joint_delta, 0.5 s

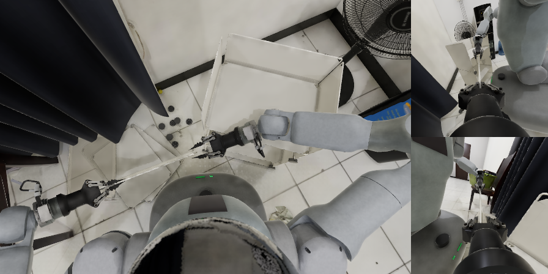R joints -131 -39 72 120 54 22 -26, 263 47 494, -22 90 -37, 92 31 22, 30. L joints 149 -51 -98 -123 -45 -25 71, 177 287 506, 38 -81 -45, -92 -32 -22, 5. Camera 136 5 1243, 24 -1 -97, -4 -100 0

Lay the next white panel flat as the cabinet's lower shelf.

R706790469530445471293500 L480577563507535465454495
